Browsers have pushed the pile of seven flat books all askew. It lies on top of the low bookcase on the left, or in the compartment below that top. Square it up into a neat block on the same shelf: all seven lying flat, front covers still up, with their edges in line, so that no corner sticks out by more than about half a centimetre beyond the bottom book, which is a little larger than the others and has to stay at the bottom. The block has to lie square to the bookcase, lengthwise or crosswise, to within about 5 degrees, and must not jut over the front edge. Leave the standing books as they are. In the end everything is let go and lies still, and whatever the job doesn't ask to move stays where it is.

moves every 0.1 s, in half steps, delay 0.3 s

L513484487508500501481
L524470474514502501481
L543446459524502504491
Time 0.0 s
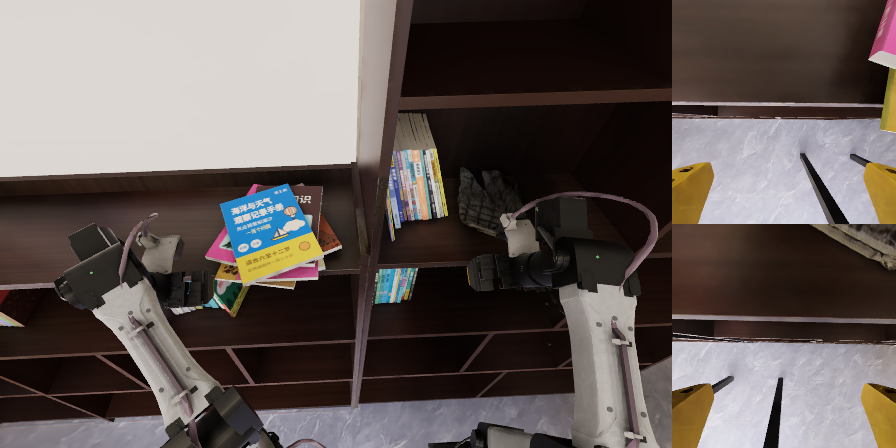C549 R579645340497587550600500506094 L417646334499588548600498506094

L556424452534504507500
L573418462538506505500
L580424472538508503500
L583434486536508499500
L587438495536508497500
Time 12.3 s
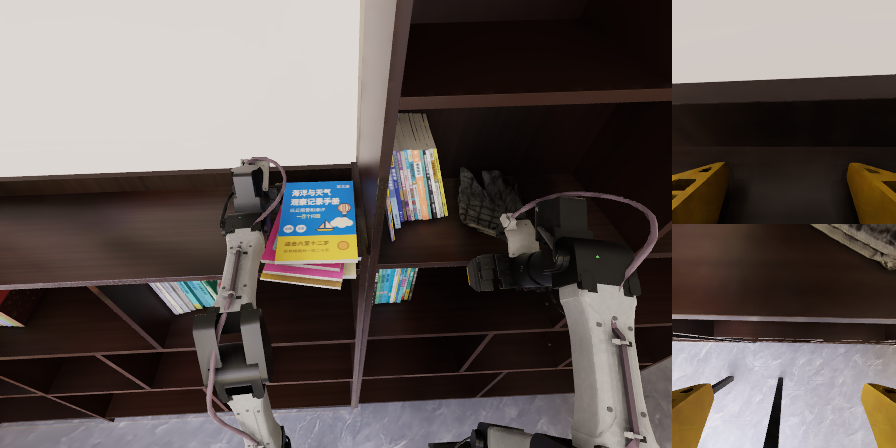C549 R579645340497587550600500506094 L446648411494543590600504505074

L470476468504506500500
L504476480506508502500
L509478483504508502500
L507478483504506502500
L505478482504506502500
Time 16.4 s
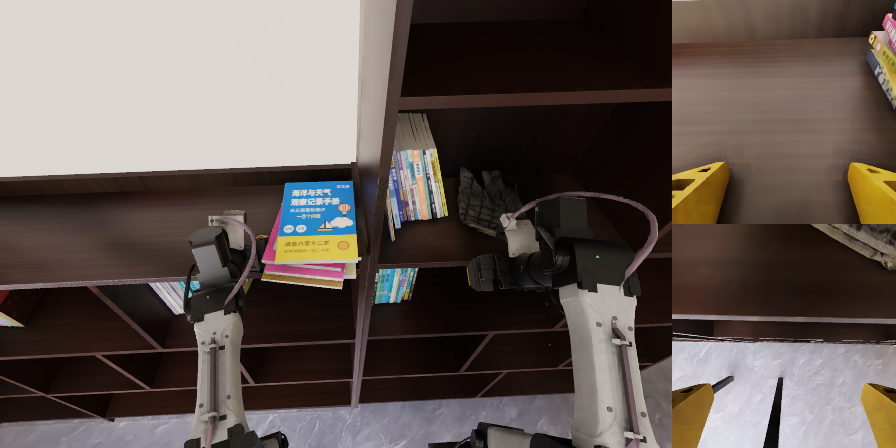C549 R579645340497587550600500506094 L442649369495542591600503504074

L651504496498548480500
L653504494498550478500
L655506492496552478500
L500500500500500500500
L500500500500500500500
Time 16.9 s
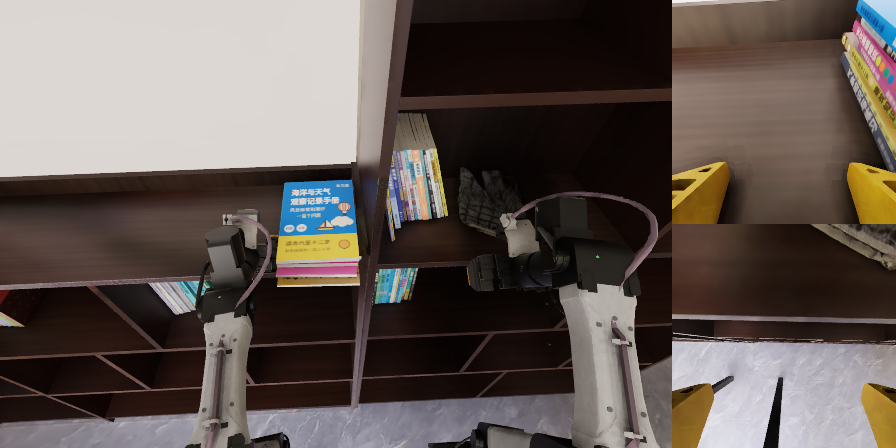C549 R579645340497587550600500506094 L448648369497542591600504502074

L512502501
L518502503500506498500
L514502503
L512502501
L514502501
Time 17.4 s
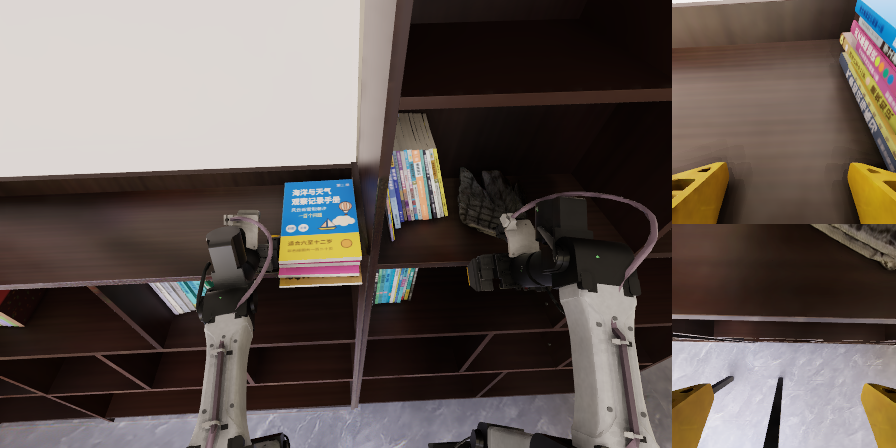C549 R579645340497587550600500506094 L448648369497542591600504502074

L514502501
L510502501
L508502501
L508502501
L494498498496500494500
L480496494495496490500
L473482464487496489500
L469466435481498492500
L470458401474498498500
L473456386474498502500
L483454376475500506500
L492454375479502508500
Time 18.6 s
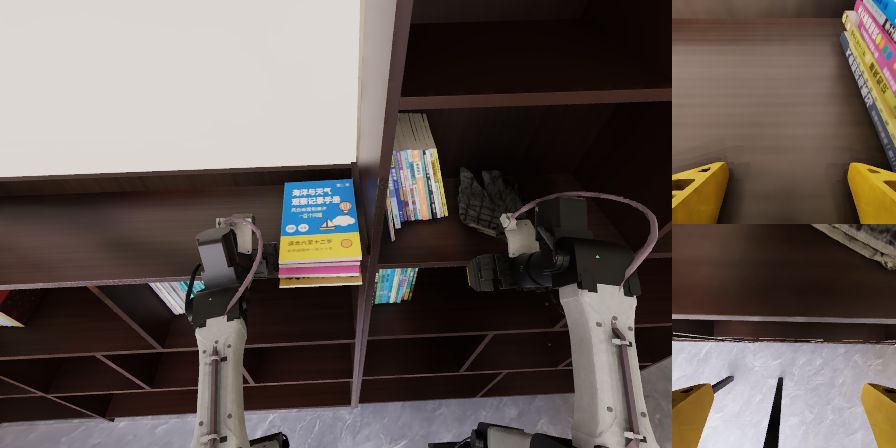C549 R579645340497587550600500506094 L447649359500556583600496502074

L520458391479504508500
L545462409477504510500
L568472445477502510500
L578482472477496510500
L579490490479486508500
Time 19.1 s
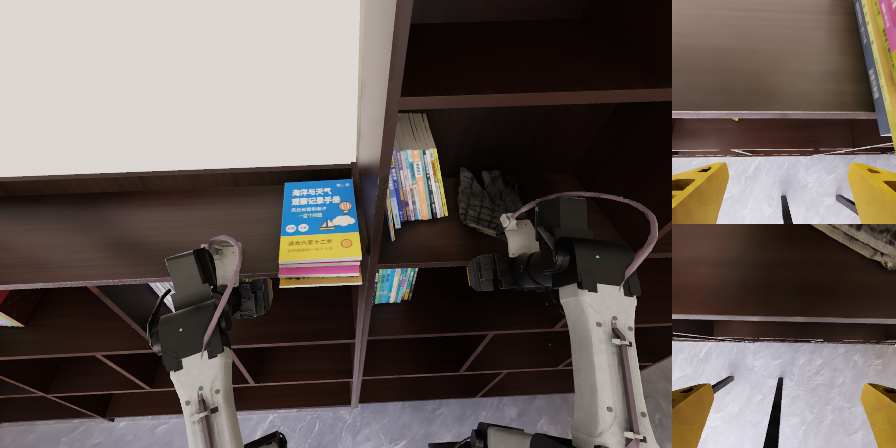C549 R579645340497587550600500506094 L451646332504576565600494500074

L574498502477478508500
L561500511481472509500
L551498518485470509500
L542498523489472507500
L544498529492476505500
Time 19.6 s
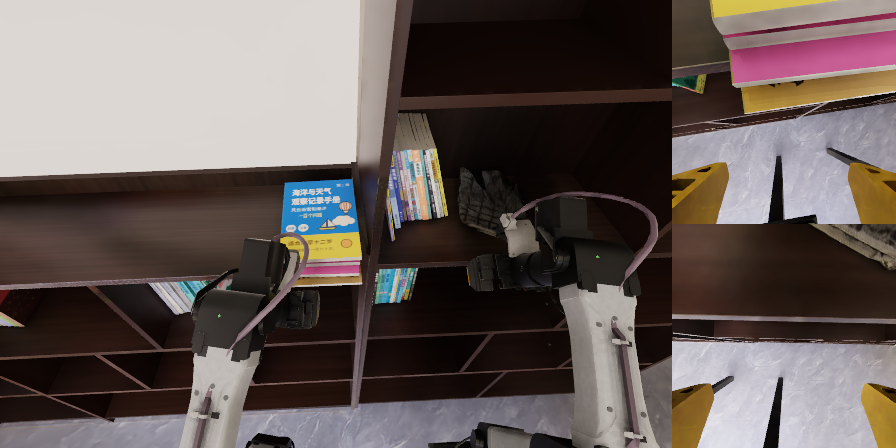C549 R579645340497587550600500506094 L476647326508588547599497490074

L538500529494480506500
L534500529494482506500
L512494521500486504500
L499490518504488504500
L489486513506490504500
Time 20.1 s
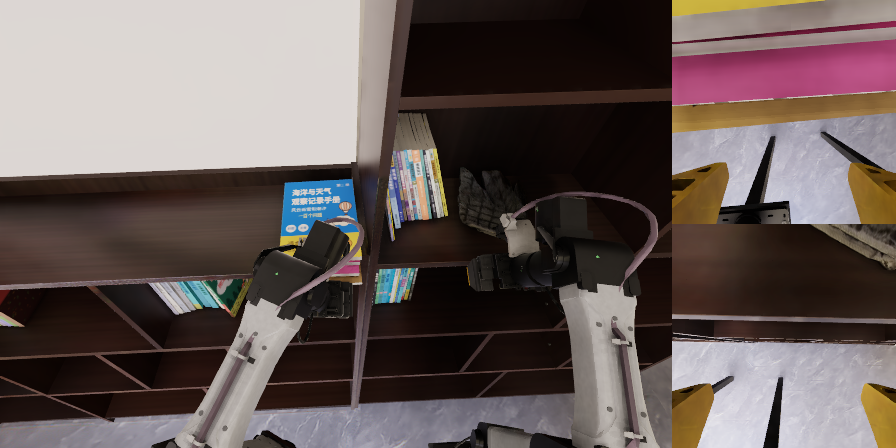C549 R579645340497587550600500506094 L489650329503593537600498496074

L487486513508492505500
L487488513506492506500
L487488511506492506500
L489490511506494506500
L492496505504496504500
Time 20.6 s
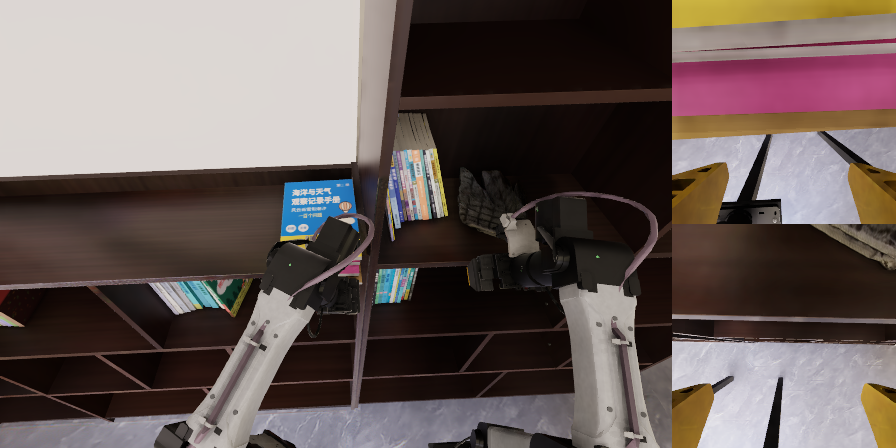C549 R579645340497587550600500506094 L490650330503593537600497499074

L496498504
hold
hold
hold
hold
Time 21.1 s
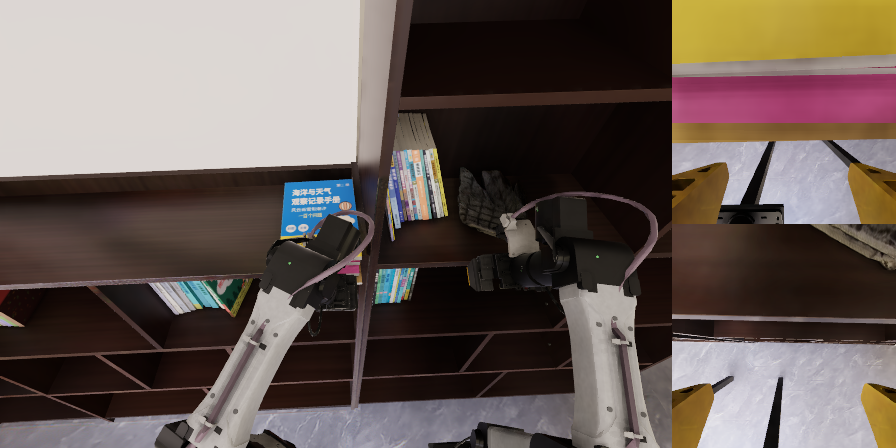C549 R579645340497587550600500506094 L488649332499592539600500502074

L498504504500498500500
L495506510502496502500
L495506516
L494508520
L498506528504498500500
L497502536508498499500
L495500542508496501500
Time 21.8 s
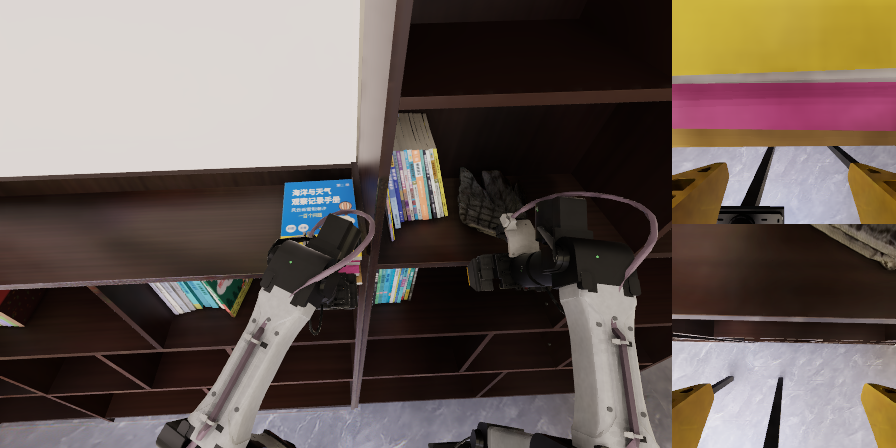C549 R579645340497587550600500506094 L488649333498592539600501503074

L492500548508498501500
L493500560508498501500
L491500564508498503500
L491500564508498503500
L491496564508498503500
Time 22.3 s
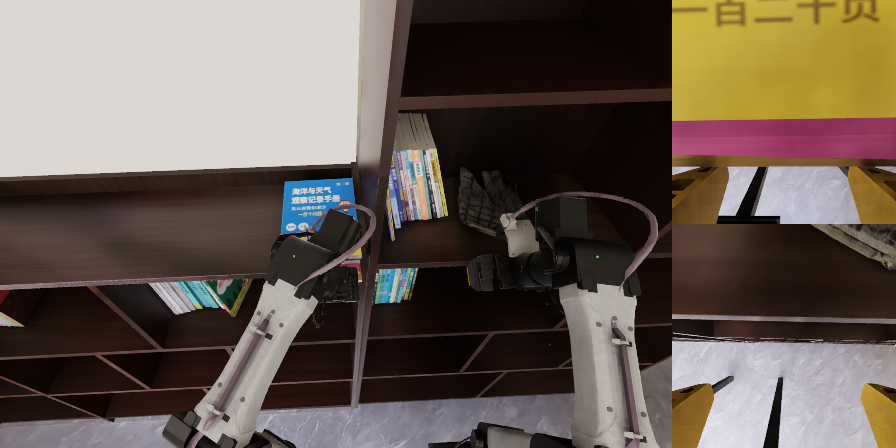C549 R579645340497587550600500506094 L489649338499591542600499504074

L491496567510498501500
L488494573512498501500
L488494575514498501500
L488494581516496501500
L487494585518496503500
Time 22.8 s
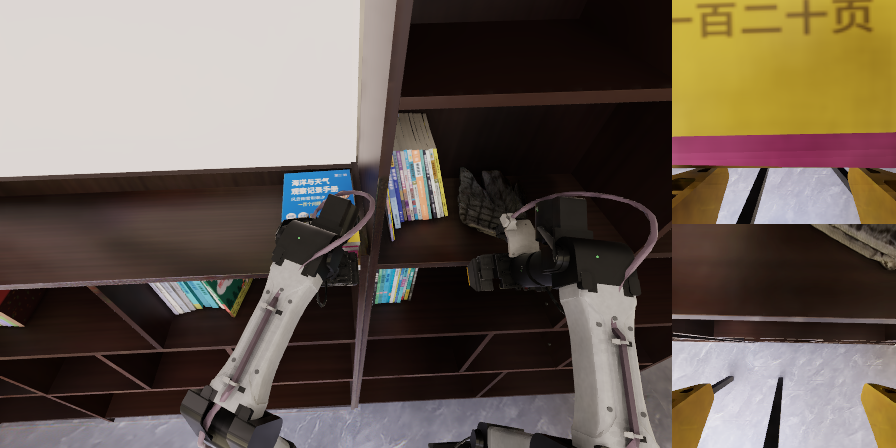C549 R579645340497587550600500506094 L489650346499591542600499505074

L485496589518496503500
L483496591518496503500
L481496591518496505500
L479498589516496505500
L477498589518496505500
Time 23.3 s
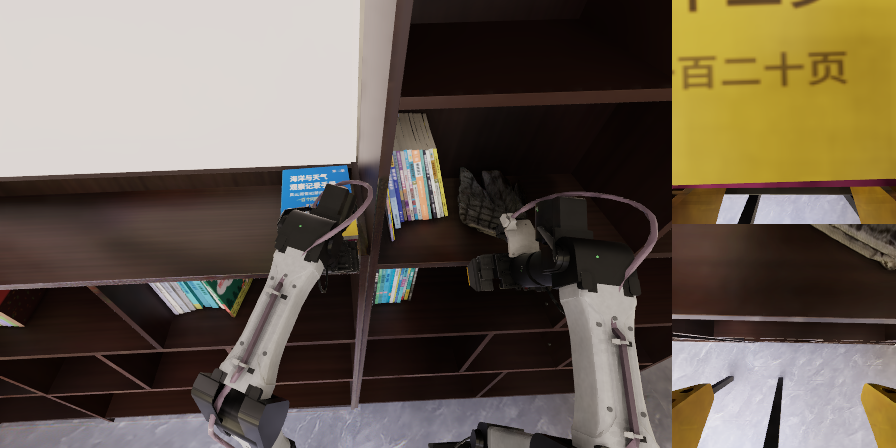C549 R579645340497587550600500506094 L490650354500589545600497505074

L477498592520494506500
L476498598521494508500
L476498604523494508500
L475498610527494508500
L475496614529492508500
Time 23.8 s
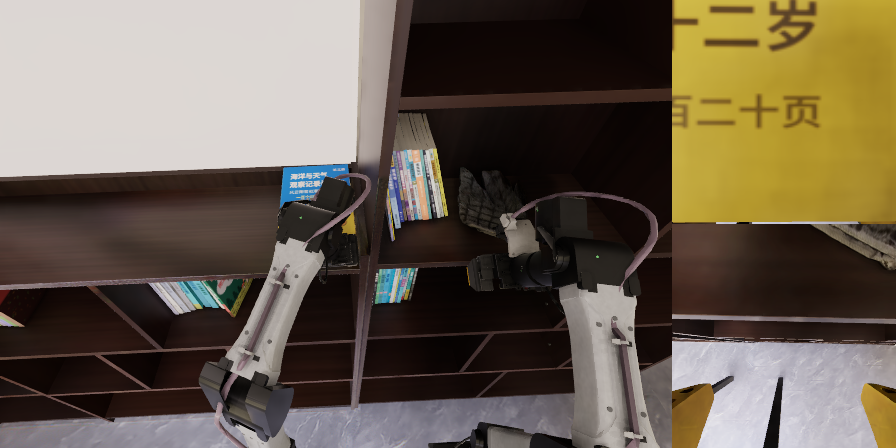C549 R579645340497587550600500506094 L490649356501590543600497506074

L473494620531492508500
L473490620534492507500
L473490622534492507500
L473494584523496508500
L476498546511498509500
L476498502501502510500
L477502460491506509500
L464488451507504511500
L452474444521504508500
L442462449536502505500
L435460459540502505500
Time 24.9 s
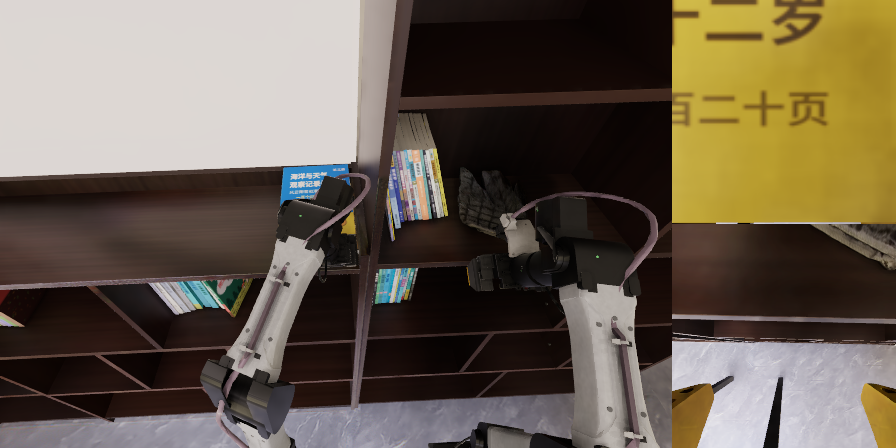C549 R579645340497587550600500506094 L488650354499591541600499505074

L426468470540502507500
L423478480537502509500
L425484484533502511500
L429488486531504510500
L445492488525506510500
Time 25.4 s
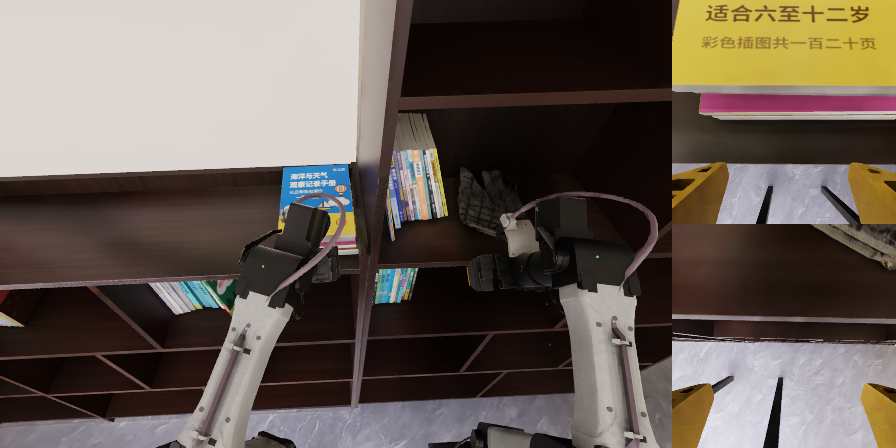C549 R579645340497587550600500506094 L477640347499574567600496505074

L463500489517510507500
L485508491508512505500
L498514494500512502500
L504514496498510502500
L504512496498508502500
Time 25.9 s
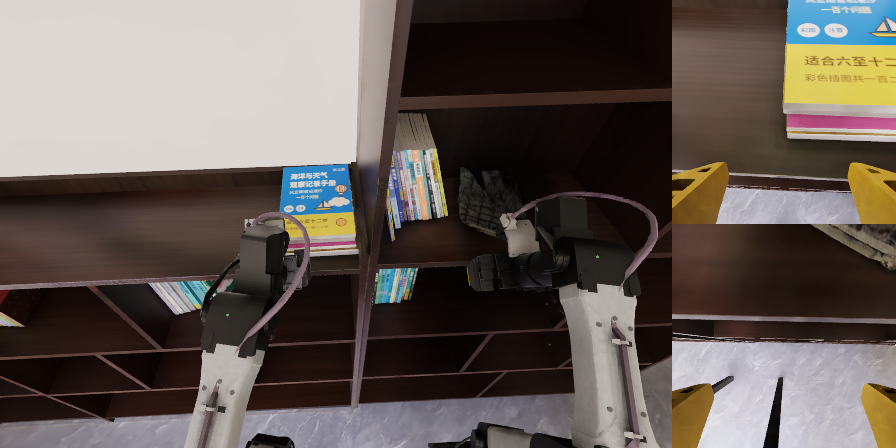C549 R579645340497587550600500506094 L465636346493559580600500508074

L502512496498506500500
L502512496498506500500
L502510496
L502504496
hold
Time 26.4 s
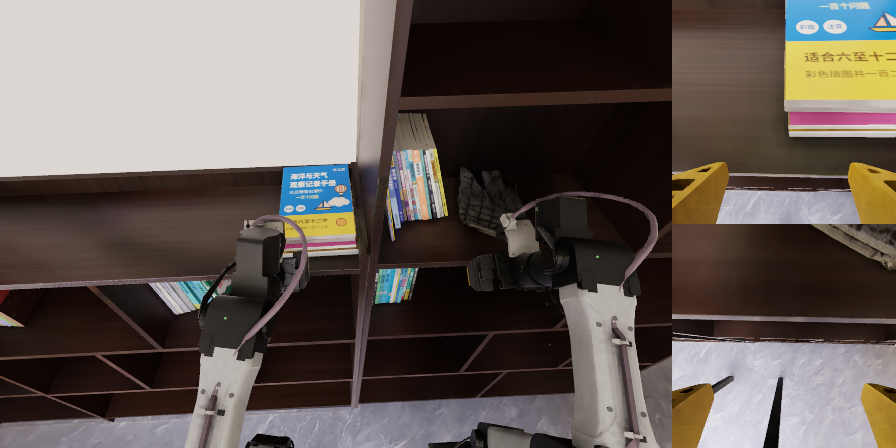C549 R579645340497587550600500506094 L465637346495560580600501506074

hold
hold
hold
hold
L470502502502500500500
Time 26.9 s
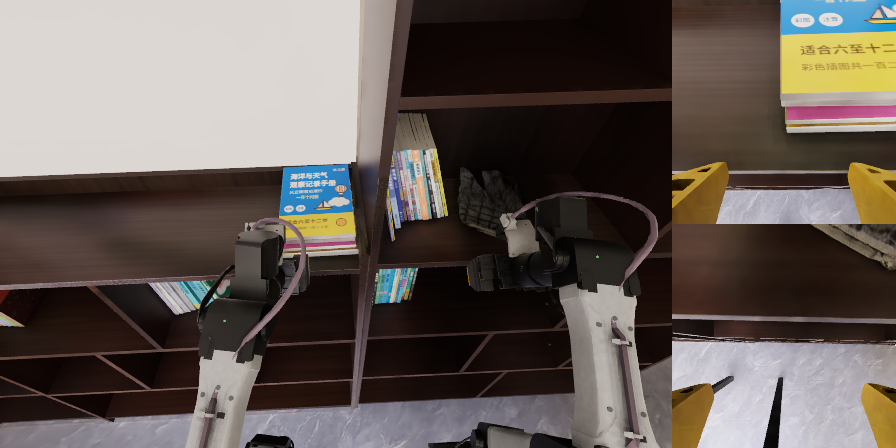C549 R579645340497587550600500506094 L466637345497560580600500503074

L442504504504500500500
L411510505506502500500
L405512509508508501500
L422518546510514501500
L448522582512518501500
L479534619508518499500
L494546630504514496500
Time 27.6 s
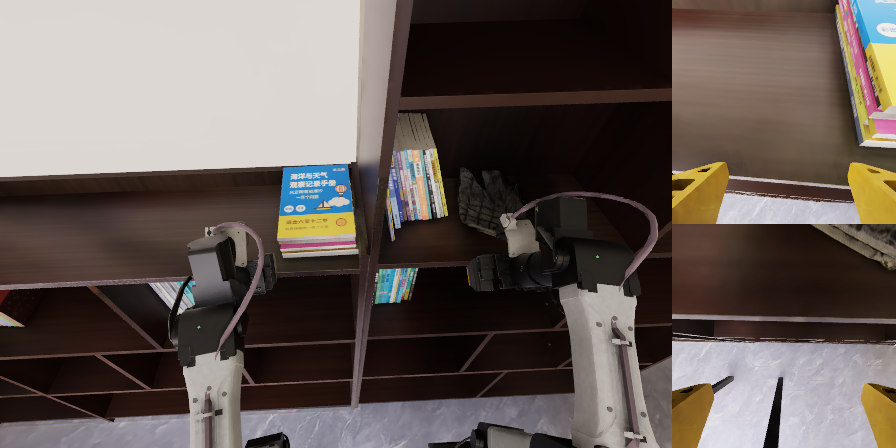C549 R579645340497587550600500506094 L444637348490553584599500512074

L504540633504508496500
L510532631504506496500
L512516627504502496500
L507502623508498499500
L506496601508496499500
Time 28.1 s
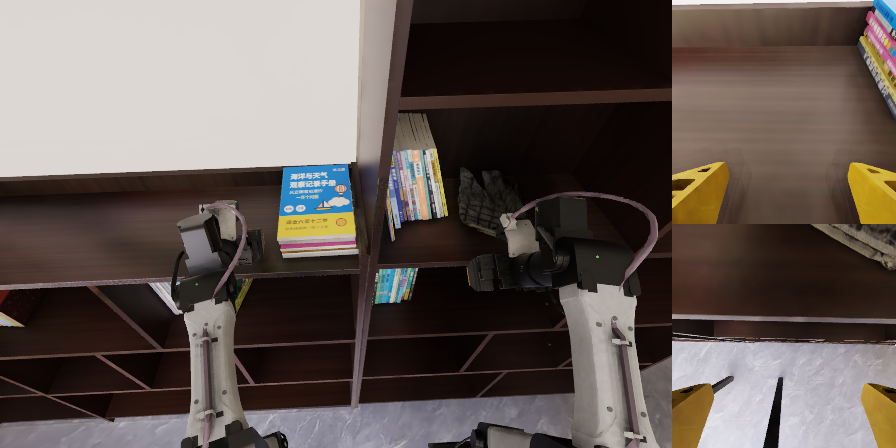C549 R579645340497587550600500506094 L439644372495547588600501505074

L506500583506496498500
L509504567504496498500
L511508561
L525508546
L535510535
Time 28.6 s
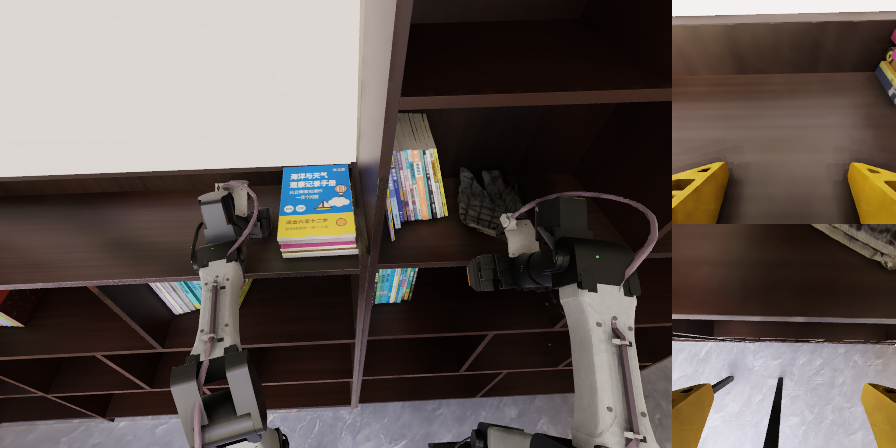C549 R579645340497587550600500506094 L440649393498544590600501502074

L546510524498498496500
L551510520498502496500
L557510518496506496500
L563510517496508494500
L583508514497516492500
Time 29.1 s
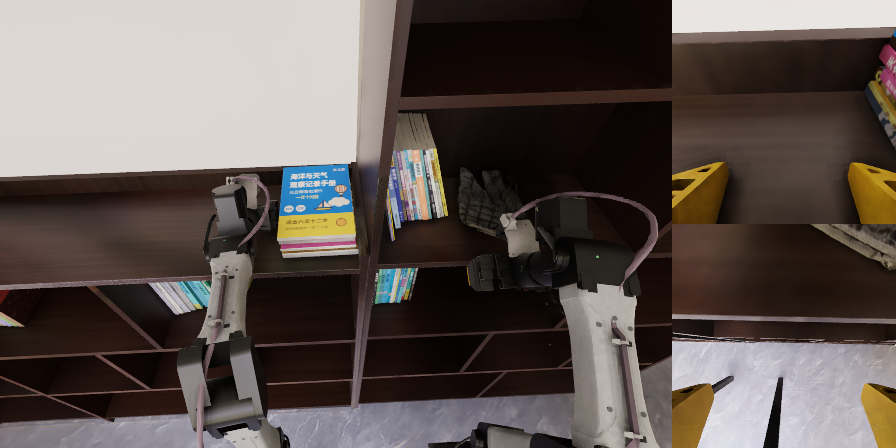C549 R579645340497587550600500506094 L446649398499542591600501500074

L609508514497526490500
L633508512497536490500
L658506508497544486500
L678506506497552484500
L696506503497558482500
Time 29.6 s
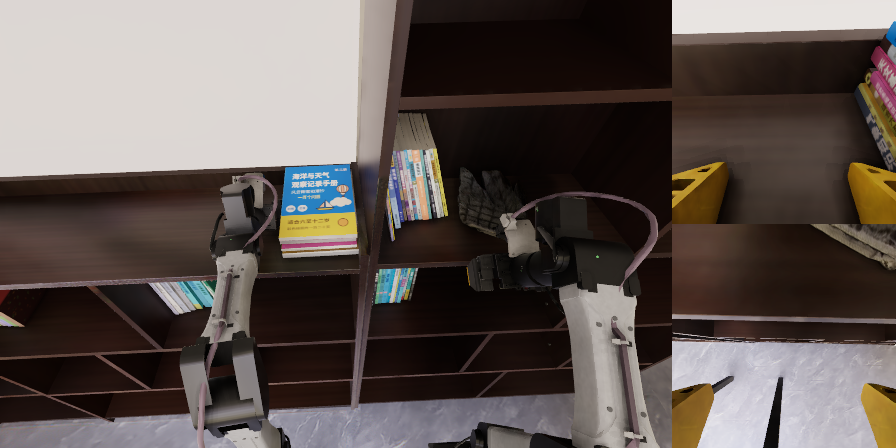C549 R579645340497587550600500506094 L447649398496542591600502503074

L711508498496566480500
L727506495496570478500
L739506492496574478500
L750506489496580476500
L758506488496582474500
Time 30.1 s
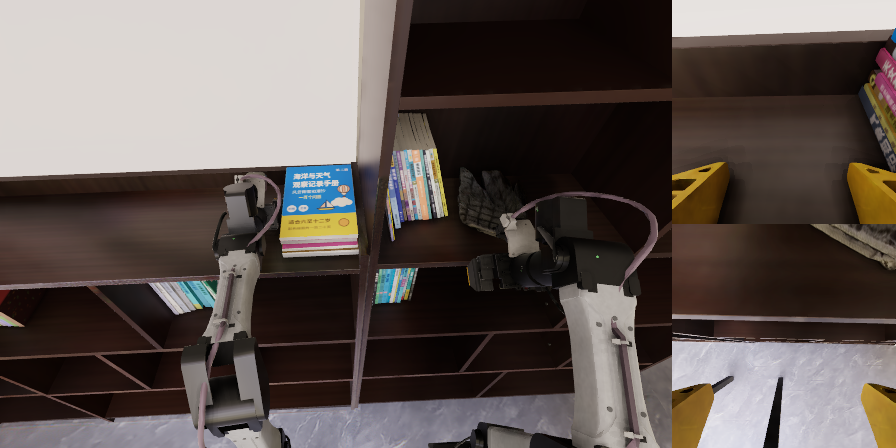C549 R579645340497587550600500506094 L447649398494542590600503505073

L766506486494586471500
L695510497496564476500
L622512509496542480500
L548506508495522486500
L471500508497502490500
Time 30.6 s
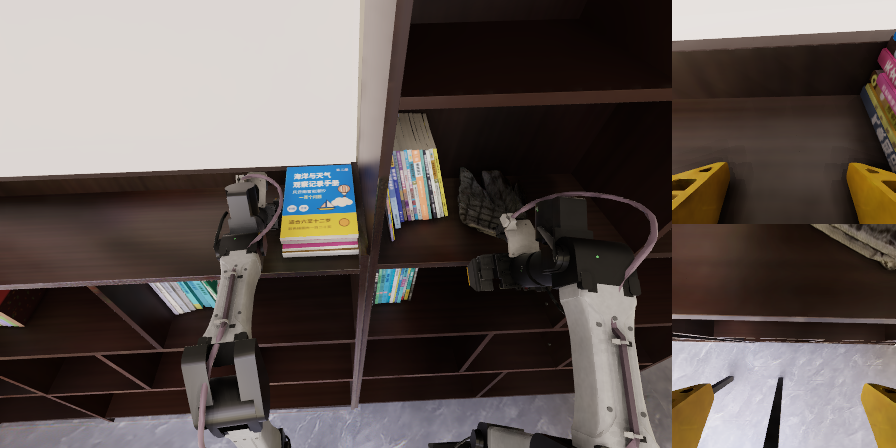C549 R579645340497587550600500506094 L447648398492542590600505506073

L469484480495502490500
L471466456497502492500
L484442423494500494500
L498422402494502498500
L515402389496504500500
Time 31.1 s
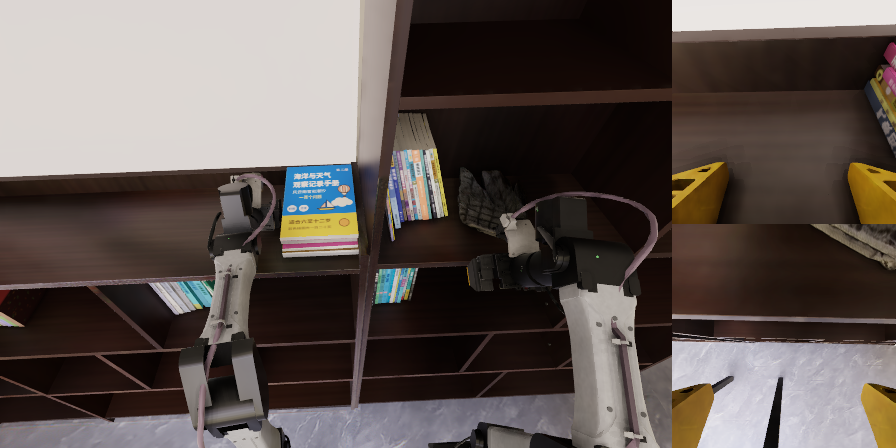C549 R579645340497587550600500506094 L444649395496546589600501504074

L523390385498504502500
L537392390500504502500
L546398397500502502500
L560416404498502502500
L569428409498500504500
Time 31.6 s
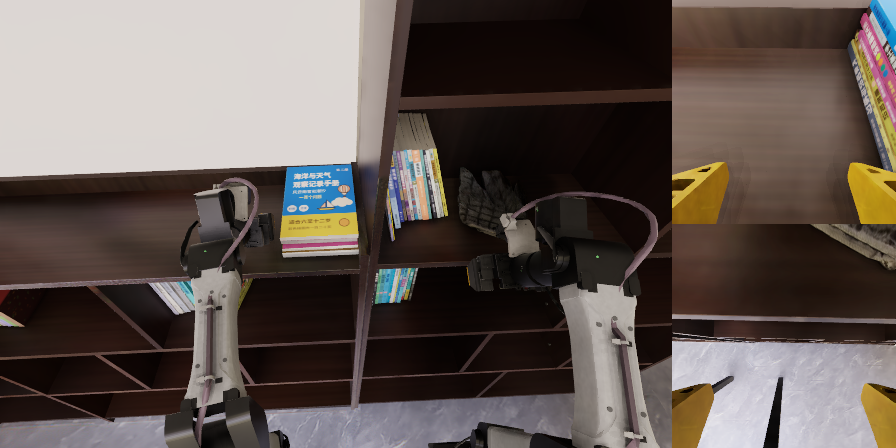C549 R579645340497587550600500506094 L445638371497558582600499505074

L567440417496496502500
L560442420498492502500
L541450441500490500500
L525460456502488500500
L508470477504488500500
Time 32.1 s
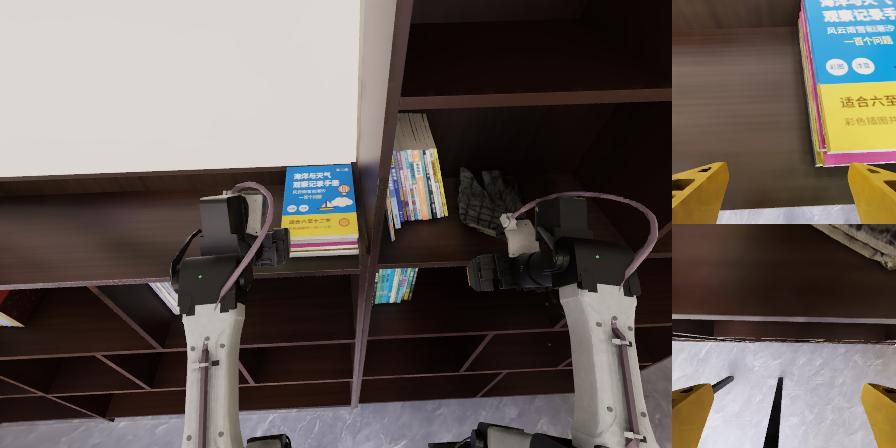C549 R579645340497587550600500506094 L460628351501564576600500499074

L501478490504490500500
L496480496504492500500
L498480496504494500500
L500482496504494500500
L500484496504496500500
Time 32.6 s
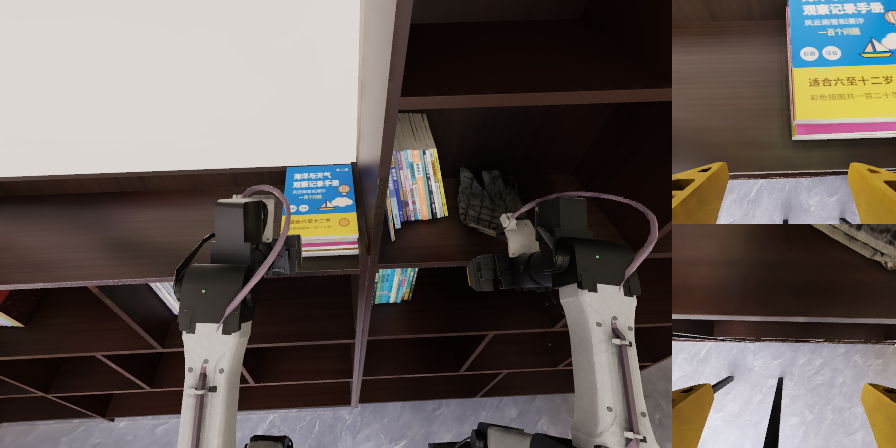C549 R579645340497587550600500506094 L463625346499565576600500502074

L500488498
L498494500
hold
hold
hold
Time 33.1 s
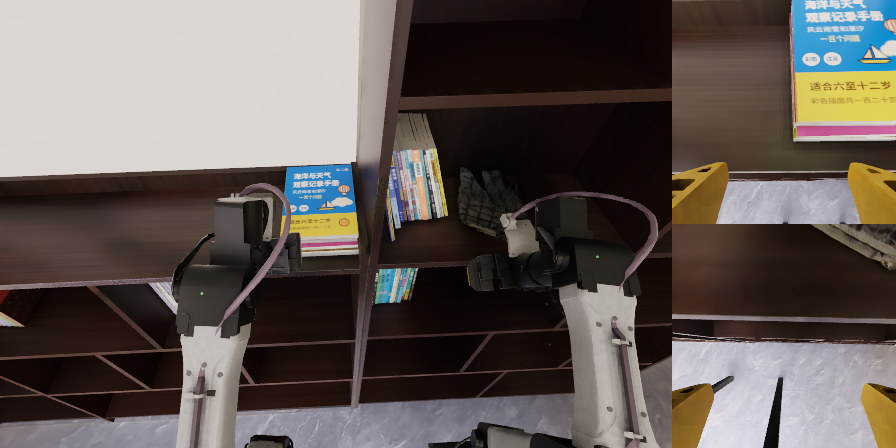C549 R579645340497587550600500506094 L463622345497564577600500503074

hold
hold
hold
hold
hold
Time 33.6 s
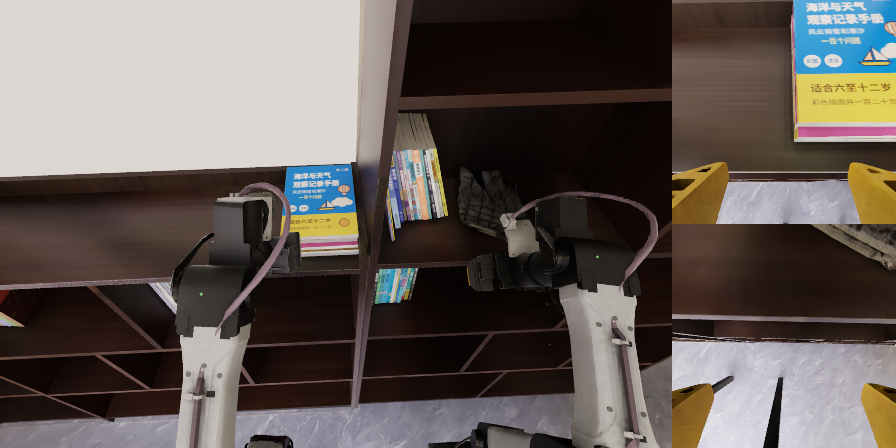C549 R579645340497587550600500506094 L463622345497564577600500504074

hold
hold
hold
hold
hold
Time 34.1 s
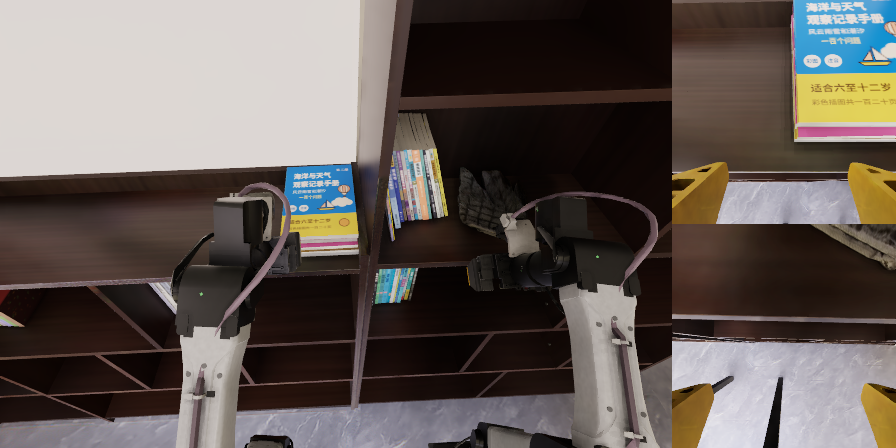C549 R579645340497587550600500506094 L463622345497564577600500504074

hold
hold
hold
hold
hold
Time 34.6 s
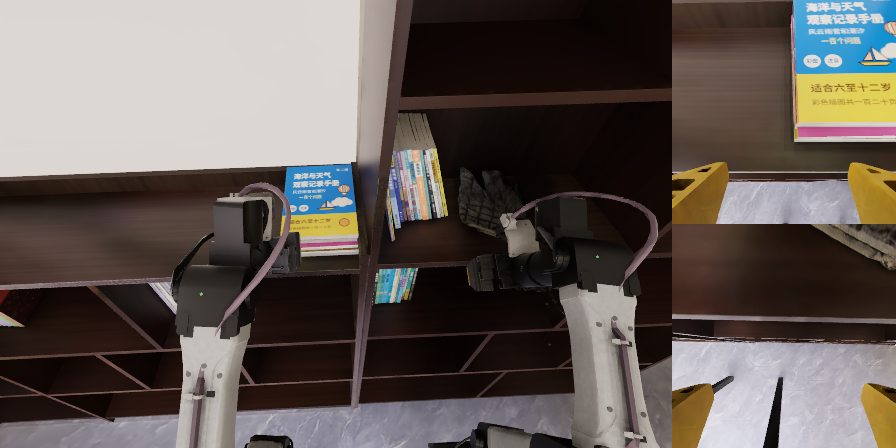C549 R579645340497587550600500506094 L463622345497564577600500504074

done
